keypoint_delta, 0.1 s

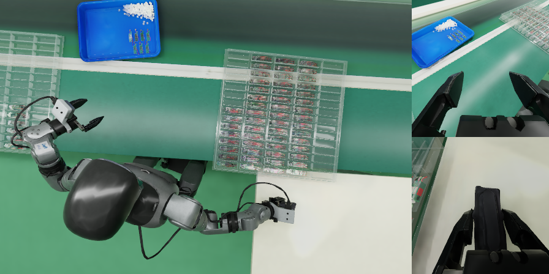R 309 859 -266, 76 65 -5, -8 1 -100, 49. L -389 701 108, 59 59 56, 72 -7 -69, 80. Camera 871, -1 100 2, 100 1 0

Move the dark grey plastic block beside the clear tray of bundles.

R502495498502496472505495523
